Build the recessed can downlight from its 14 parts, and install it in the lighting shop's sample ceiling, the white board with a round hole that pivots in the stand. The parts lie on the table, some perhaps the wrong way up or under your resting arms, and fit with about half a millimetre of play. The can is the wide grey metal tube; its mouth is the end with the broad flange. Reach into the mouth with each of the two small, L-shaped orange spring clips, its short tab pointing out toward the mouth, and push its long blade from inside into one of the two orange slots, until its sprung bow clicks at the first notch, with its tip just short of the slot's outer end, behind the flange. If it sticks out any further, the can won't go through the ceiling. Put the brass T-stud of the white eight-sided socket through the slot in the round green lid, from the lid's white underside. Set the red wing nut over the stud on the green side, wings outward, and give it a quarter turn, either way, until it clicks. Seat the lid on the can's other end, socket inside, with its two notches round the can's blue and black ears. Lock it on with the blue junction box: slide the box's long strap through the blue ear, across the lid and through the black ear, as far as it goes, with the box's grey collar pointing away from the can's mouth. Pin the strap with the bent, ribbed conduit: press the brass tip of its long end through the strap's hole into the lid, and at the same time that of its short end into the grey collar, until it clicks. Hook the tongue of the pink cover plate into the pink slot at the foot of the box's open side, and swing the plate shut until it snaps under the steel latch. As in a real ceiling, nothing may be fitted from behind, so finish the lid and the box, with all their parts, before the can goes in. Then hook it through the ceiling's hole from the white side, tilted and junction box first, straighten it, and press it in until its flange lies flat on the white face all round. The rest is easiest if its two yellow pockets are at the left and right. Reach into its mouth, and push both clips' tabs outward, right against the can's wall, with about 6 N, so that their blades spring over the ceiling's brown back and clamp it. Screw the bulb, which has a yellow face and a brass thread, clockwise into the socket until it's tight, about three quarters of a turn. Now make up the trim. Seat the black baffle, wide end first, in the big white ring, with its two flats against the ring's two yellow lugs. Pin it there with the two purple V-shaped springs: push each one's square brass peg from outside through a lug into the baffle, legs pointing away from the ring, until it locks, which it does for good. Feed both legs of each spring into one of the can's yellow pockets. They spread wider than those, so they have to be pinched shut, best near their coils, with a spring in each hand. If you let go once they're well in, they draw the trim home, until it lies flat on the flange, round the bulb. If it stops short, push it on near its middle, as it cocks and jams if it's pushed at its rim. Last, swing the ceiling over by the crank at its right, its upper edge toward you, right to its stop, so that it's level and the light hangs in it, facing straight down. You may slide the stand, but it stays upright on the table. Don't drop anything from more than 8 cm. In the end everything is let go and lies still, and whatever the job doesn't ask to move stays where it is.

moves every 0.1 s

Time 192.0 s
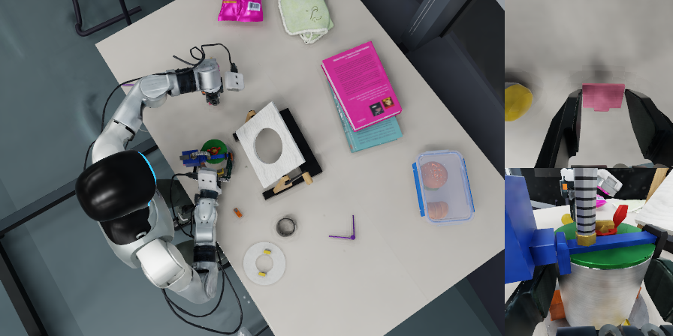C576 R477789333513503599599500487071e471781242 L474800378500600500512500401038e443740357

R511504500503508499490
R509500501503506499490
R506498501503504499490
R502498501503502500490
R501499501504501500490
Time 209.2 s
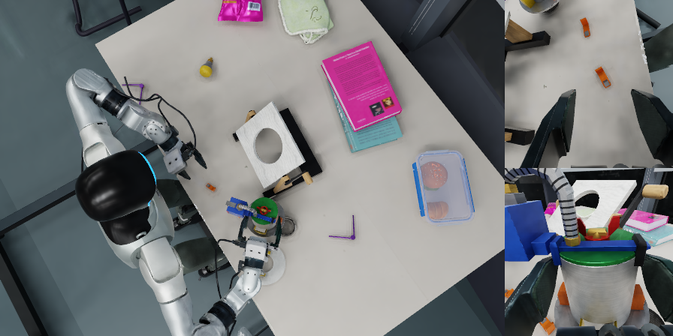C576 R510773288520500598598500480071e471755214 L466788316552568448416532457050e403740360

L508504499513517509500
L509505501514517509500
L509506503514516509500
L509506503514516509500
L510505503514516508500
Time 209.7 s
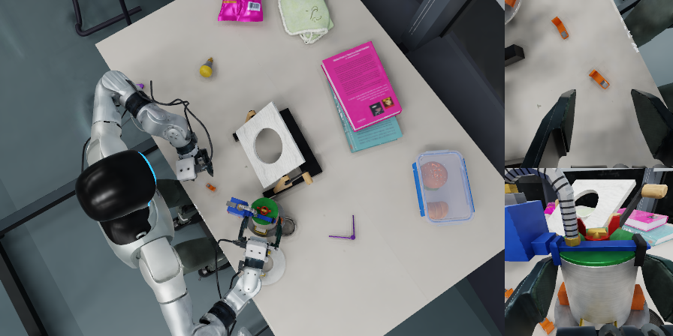C576 R511773288521500598598500479071e472755214 L469790313527583451404524488050e419747362

L511504503514516508500
L511504503514516508500
L512504503514516508500
L512503503512515507500
L512501503511513505500
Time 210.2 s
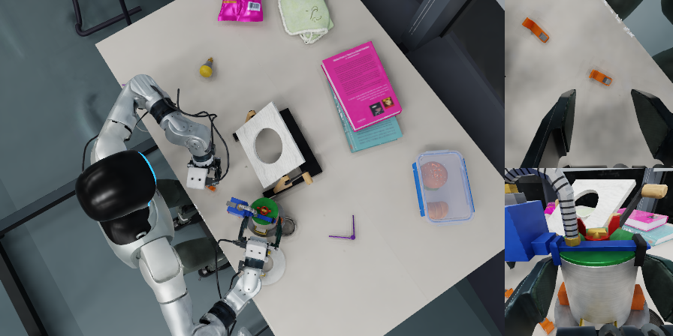C576 R511773288521500598598500479071e472755214 L472793312505592462402512515050e435746360

L511499502509511504500
L511498501508511503500
L512498501508511503500
L513497501509511503500
L511496502506507501500
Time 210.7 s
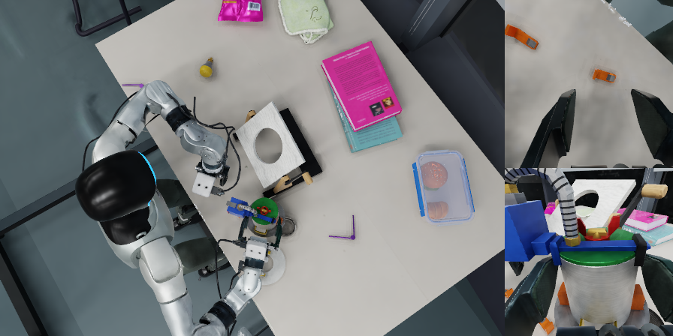C576 R511773288521500598598500479071e472755214 L475795311490596474406499533050e445745355

L508495503503503499500
L507494503
L507493501501501497500
L507493501500501497500
L507492501500501497500
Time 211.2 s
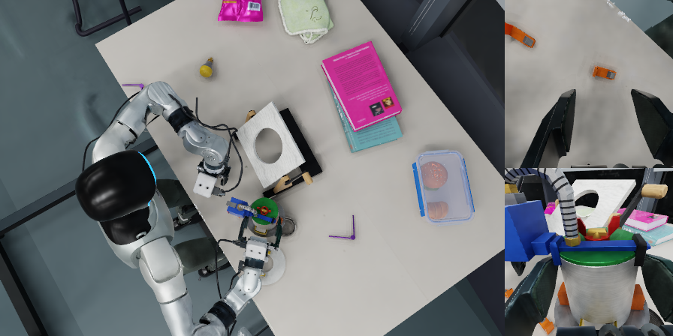C576 R511773288521500598598500479071e472755214 L475795312489596476406498535050e446744354

L506493500
L505495500
L503498500
L502499500
hold
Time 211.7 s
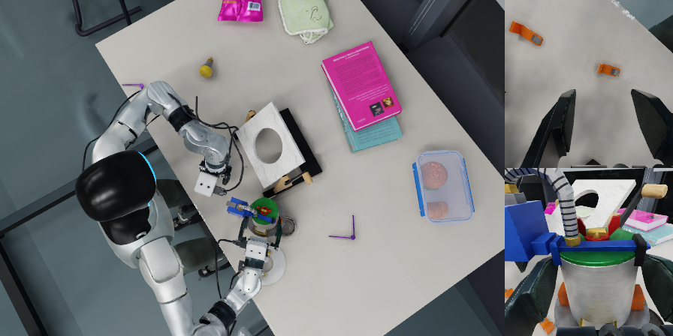C576 R511773288521500598598500479071e472755214 L477794312491597476406500535050e447744354

hold
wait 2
L499504497500507500482
L499508494500514500482
L498513494501518500476
L497516495501517501484
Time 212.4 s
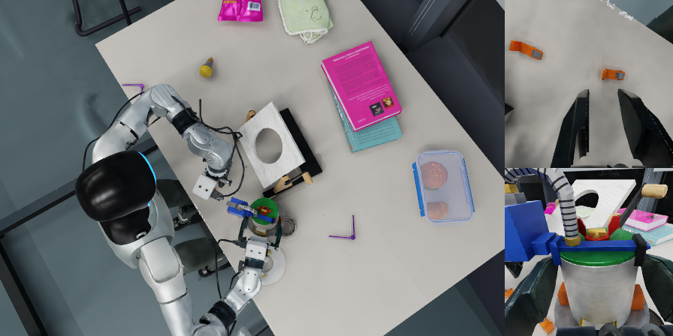C576 R511773288521500598598500479071e472755214 L477796310489597477413502550022e448745353

L496517496501511501492e506499495
L495516498501506501500e505497497
L495514498
L494512497
L495511497
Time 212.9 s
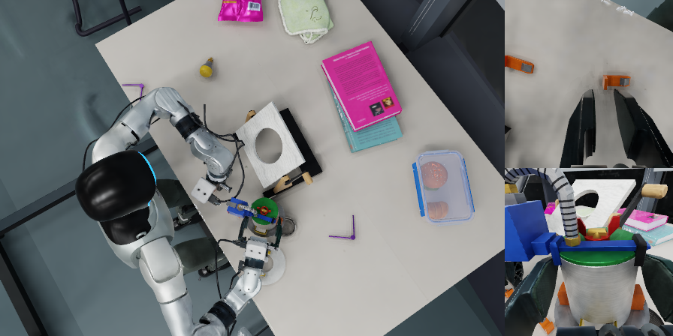C576 R511773288521500598598500479071e472755214 L477801308487597480418501557018e450745351

L495508499
L496508499
L497509499
L496510499
L497507500
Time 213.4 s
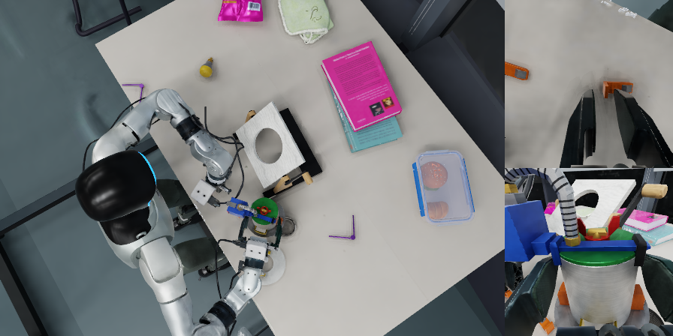C576 R511773288521500598598500479071e472755214 L476803308487597480418501557018e450746351

L497504500
L497503500
L497503500
L497503500500501502482
L497502500500501501482
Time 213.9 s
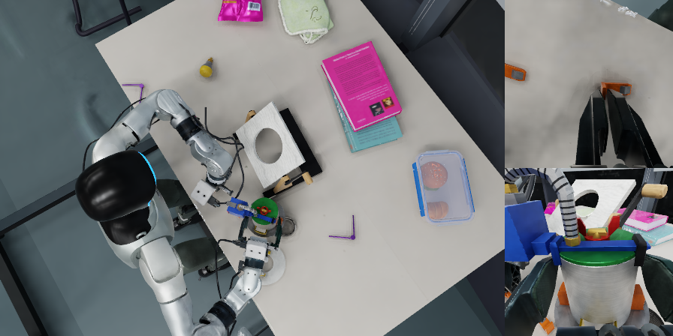C576 R511773288521500598598500479071e472755214 L476804308487597480418500557004e450747350

L498501500
L498501500
L498501500
L498501500
hold
hold
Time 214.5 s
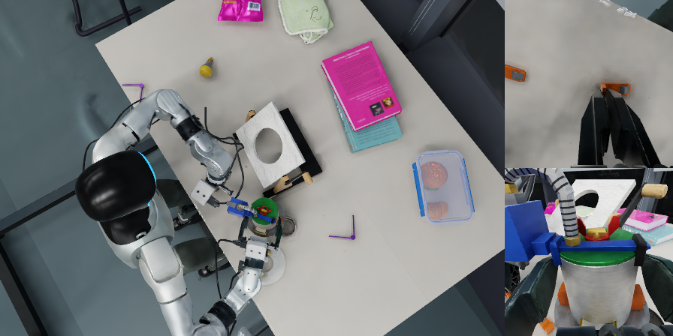C576 R511773288521500598598500479071e472755214 L476804308487597480418501557003e450746351

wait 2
L496488505
L493476510
L487477519
L484485523
L482493525
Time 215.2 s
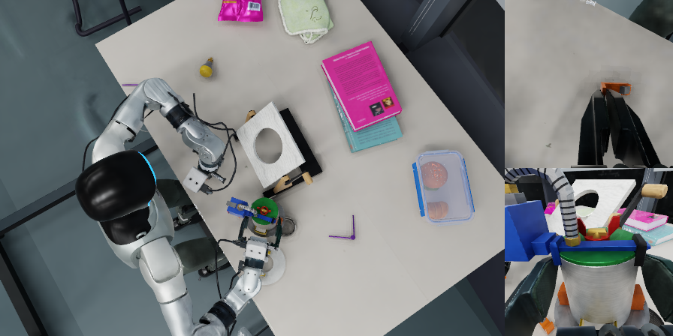C576 R511773288521500598598500479071e472755214 L471800316486597481417499556003e444743356

L482495525
L482496528
L483497528
L483497528
L482498530
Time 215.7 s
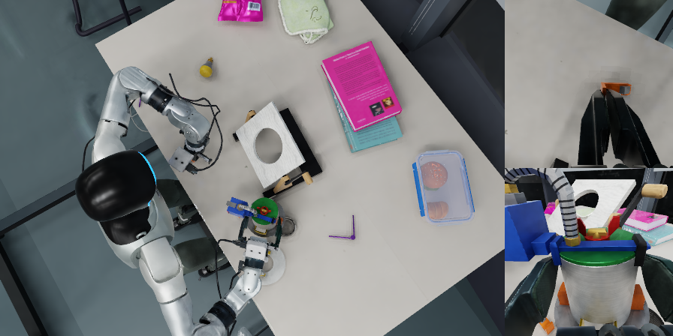C576 R511773288521500598598500479071e472755214 L461799329485597480417499556003e429739362

L483498530
L482498531
L481498532
L482499531
L482499531
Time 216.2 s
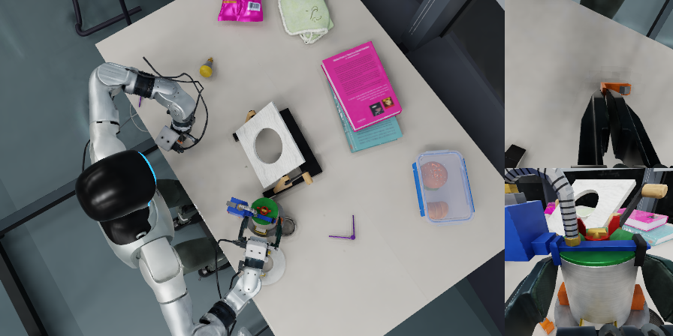C576 R511773288521500598598500479071e472755214 L451799344485597480418499557003e417736363

L481499533
L482498533499499499498
L499499517497498492498
L515500503496496485498
L524499495496495479498
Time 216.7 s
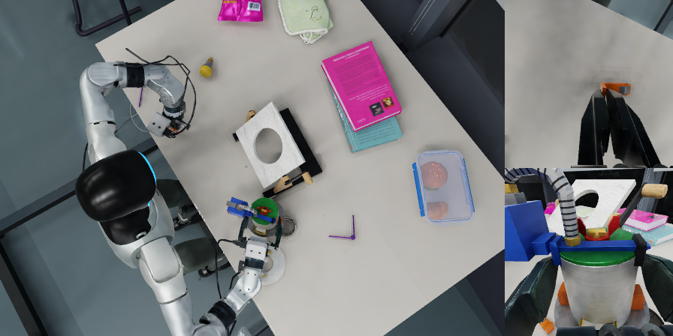C576 R511773288521500598598500479071e472755214 L448799352495597476417510555003e411735362

L528497493496495477498
L528495493495496477498
L528494494495496477498
L527492495496496477498
L526491495496496477498
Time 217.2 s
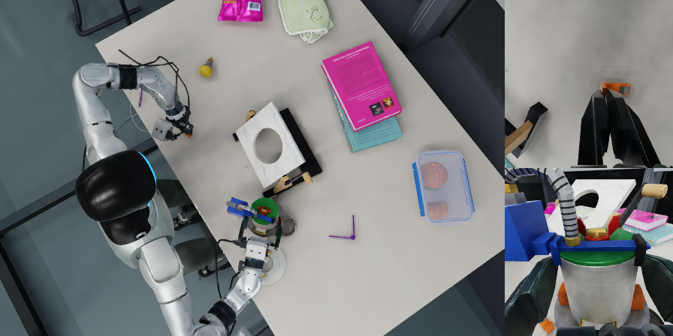C576 R511773288521500598598500479071e472755214 L457799348525592469421537549003e408734361

L526489495496496477498
L525488496495496477498
L524486497496496476498
L523485497496497476498
L521484498497497476498
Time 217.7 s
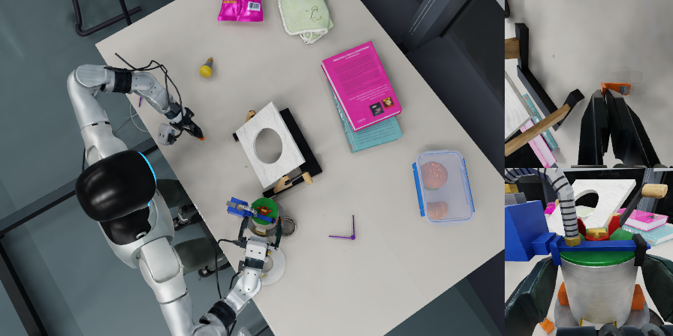C576 R511773288521500598598500479071e472755214 L467795344557574464438568540003e404734360

L520483498496497477498
L519481499497497477498
L518481500497497477498
L515481500497496477498
L513481501497496477498
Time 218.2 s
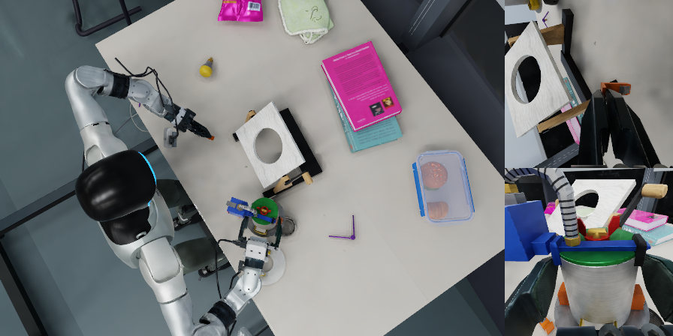C576 R511773288521500598598500479071e472755214 L474788343579548462463587532003e403735360

L512480500498497477498
L511480501498497477498
L509479501499497477498
L507479501499497477498
L506478501500498477498
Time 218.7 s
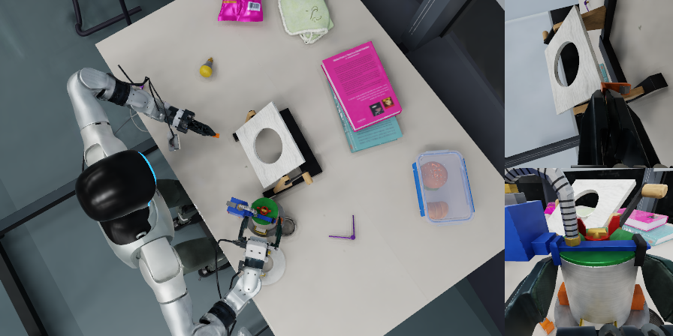C576 R511773288521500598598500479071e471755214 L478780342592517465493596527003e403738360

L504478502500498477498
R495488509507500502490 L502478502501497477498
R491476517515499505490 L500479504502497478498
R491478516513499505490 L500485503502498485498
R491479518514498507490 L499485502503498485498e497511498
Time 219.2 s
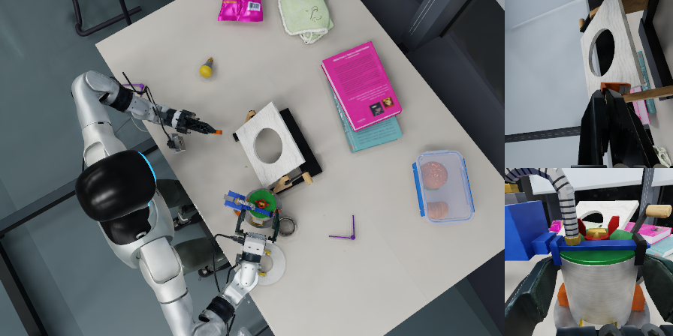C576 R509768291521489597598506480071e471757215 L479773342594490467519594527003e404742360

R487476523516497508490 L498483502503498482498e497514498
R486479519513496506490 L499484503503498484498
R484481520512494507490 L499481503505499483498
R488481522512495510490 L496482502505498482498
R488483519511495508490 L497486501504499486498
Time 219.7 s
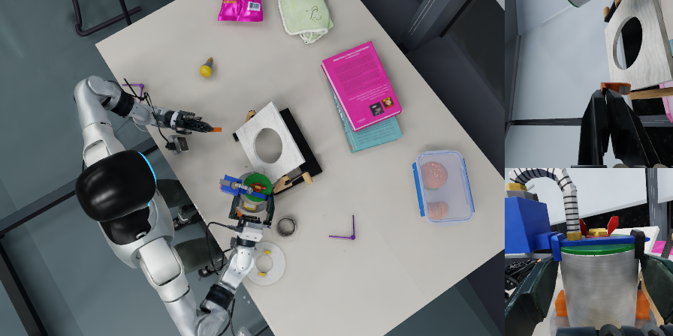C576 R505758301519470593597521487071e473764220 L477767342590468469541586530003e403748359

R486484521510494509490 L495486502505498485498
R485482525510493511490 L493484501506499483498
R485483522509493509490 L494487500505499486498
R484485523507491510490 L494487500506499486498
R483485527506489512490 L492486499506499484498
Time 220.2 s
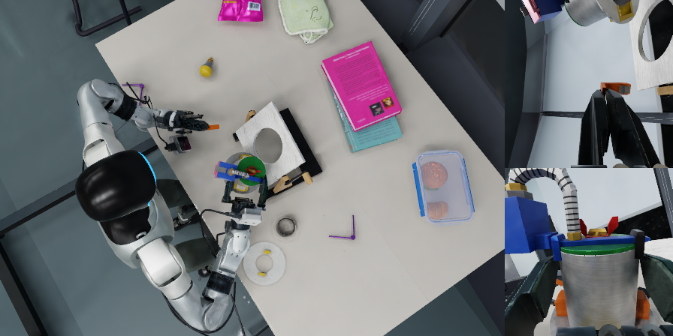C576 R501752309517461590594534497071e475769225 L475763341583454468555576534003e404752359

R483484525506490510490 L492488499506499486498
R482486526503489510490 L492488499507499486498
R481487530501487511490 L493487498508499486498
R480486529501487510490 L494488497507499487498
R480490530497487509490e511505526 L500486497505499491498
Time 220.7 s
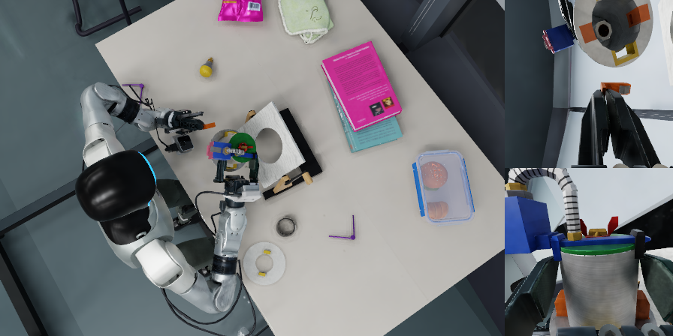C576 R495744323510458590586550514071e482772237 L472757340572440465569559541003e405755358

R480492530495488508490e511503526 L505485497504499495498
R480492528495488507490 L508484497503500496498e500501500
R486495518496492504490 L506488498502500497498e498502499
R487499516495493503490 L506489499
R489499515495494502490 L506490499
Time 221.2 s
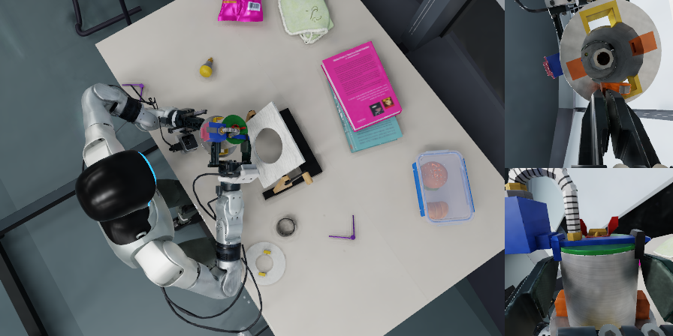C576 R490741333503464593579558520071e486772245 L475754339570439464571556543003e405756358

R488499515495493501490 L506490498
R487502513495493501490 L505490499
R491500511496495501490 L504491499
R491498510497496501490 L503492499
R491498509497496500490 L503492499
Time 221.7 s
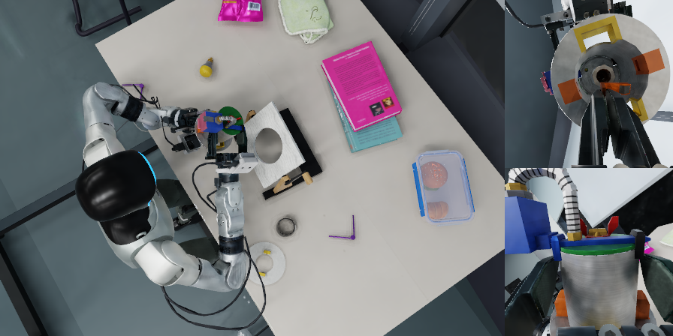C576 R488741337498471596577561520071e489770249 L477752339570439464571556543003e406755358

R491499509497496500490 L503492499
R491498508498496500490 L503492499
R493499506499497500490 L502493500
R494499503 L501494500
R495498502 L500495500
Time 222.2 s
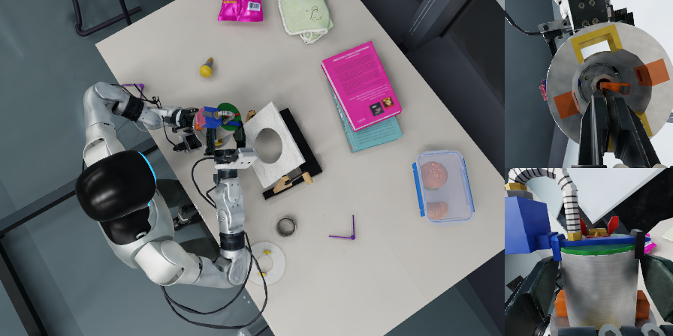C576 R486741339497473596576562520071e490770251 L478751339570439464571556543003e407755359

R495498501 L500495500
R495498501 L500495500
R495497501 L500495500
R495498501 L500495500
R496499501 L500497500
R498499500
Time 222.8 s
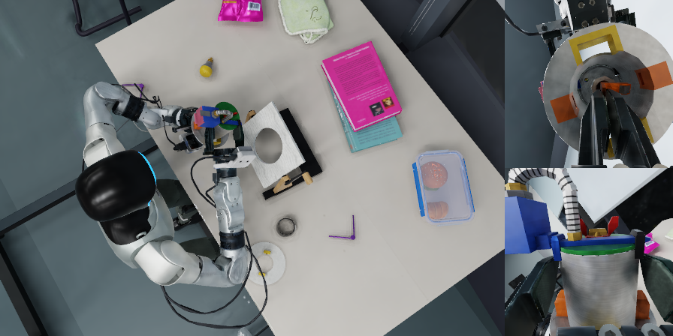C576 R485741340495473596576562521071e490770252 L478750338570438463572555543003e407756358

hold
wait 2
L500502501495499498498
L499504500490497496498
L499506501486496495498
L499508503485495495498
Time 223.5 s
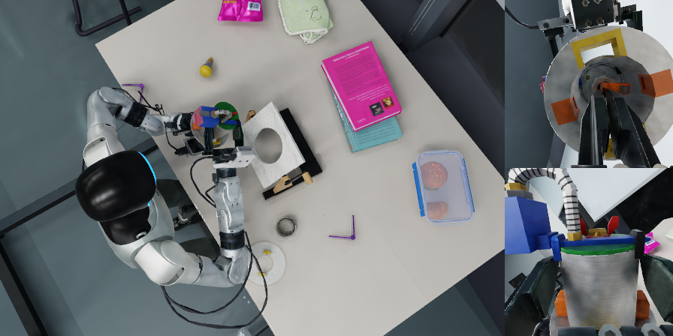C576 R485741340494474596576562521071e490770252 L478750338566430473574555538003e408760357

L499508503485496495498
L499509503486496496498
L499507502491497498498
L500505501495498500498
L500504501
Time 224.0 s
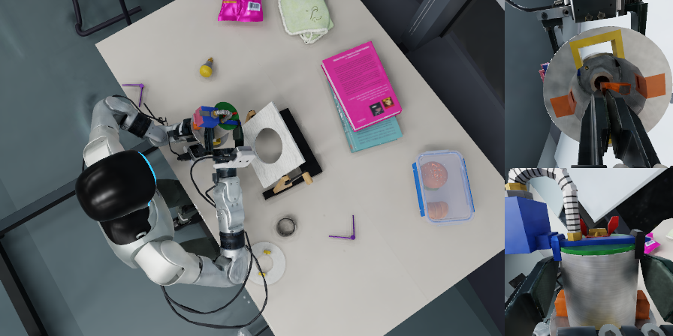C576 R485741340494473596576562521071e490770252 L477751338562423486576555534003e409767353

L500504501
L500504500
L500504500
L500503499
L500502499
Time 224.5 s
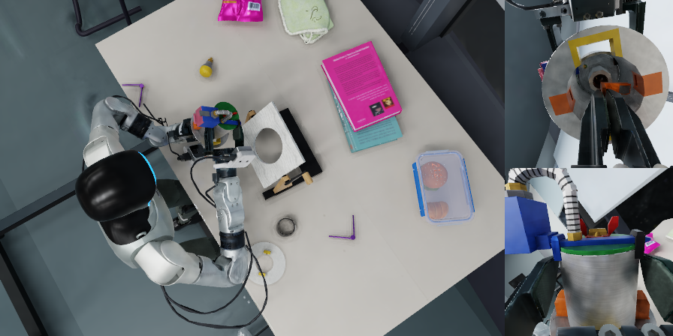C576 R485741340494473596576562521071e490770252 L477752339563423487576556534003e409767353

hold
hold
hold
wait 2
L501500500496507500498
L501501500493512499498
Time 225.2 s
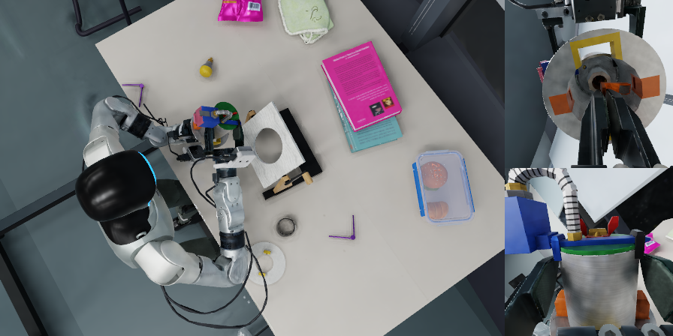C576 R485741340495473596576562521071e490770252 L477752338562423486577557528003e409767353

L501501501490516499498
L500501502490516499498
L500500502493511499498
L500501502497505500498e499502499
L500500502e498502498
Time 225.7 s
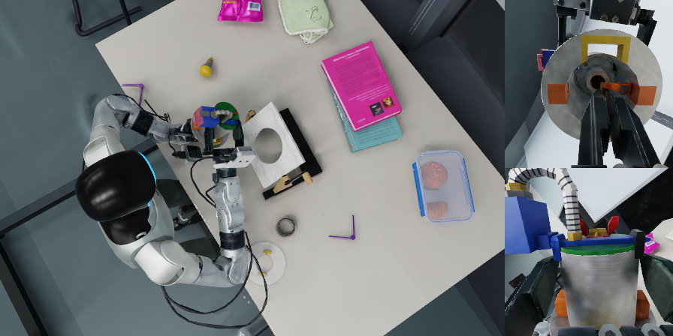C576 R485741340495473596576562521071e490770252 L477753338560421485580559508003e411766354

L500498502
L501497501
hold
hold
hold
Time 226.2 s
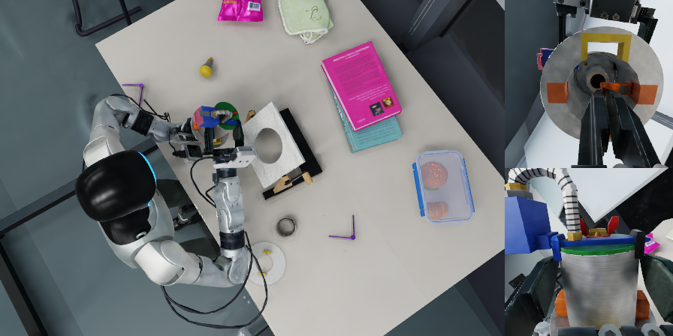C576 R485741340495473596576562521071e490770252 L478753339559421485580559508003e410767354

hold
hold
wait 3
L501500500501499499498
L503502500
L505503500
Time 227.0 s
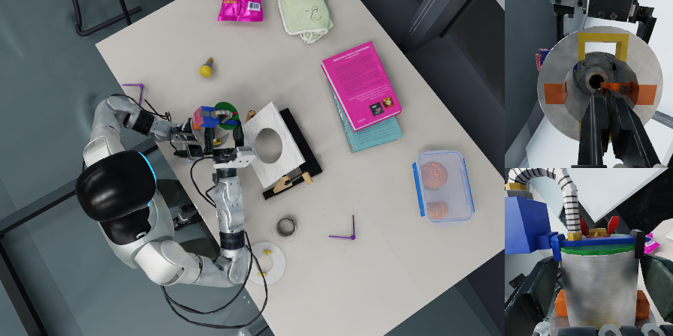C576 R485741340495473596576562521071e490769252 L478753339559421484581558510003e411767353

L505504501
L506505501e502508494
L507506501e502509493
L507506501
R498500500 L506505501
